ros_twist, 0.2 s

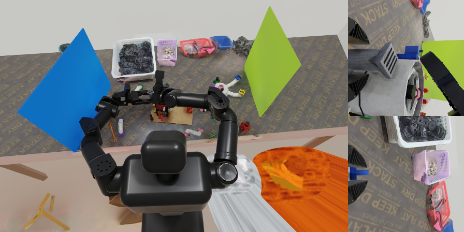R 623 20 184, 78 -10 -62, -13 -99 -1, 20. L 603 108 87, 22 -94 -26, -97 -23 1, 50. Camera -167 -34 1178, 49 0 -87, -3 -100 -1

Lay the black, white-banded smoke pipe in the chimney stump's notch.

right_twist: {linear: {x: 0.000, y: 0.000, z: 0.000}, angular: {x: 0.00, y: 0.00, z: 0.00}}
right_gripper: {position: 0.021}
left_twist: {linear: {x: -0.010, y: 0.054, z: 0.014}, angular: {x: -0.02, y: 0.00, z: -0.01}}
left_gripper: {position: 0.050}
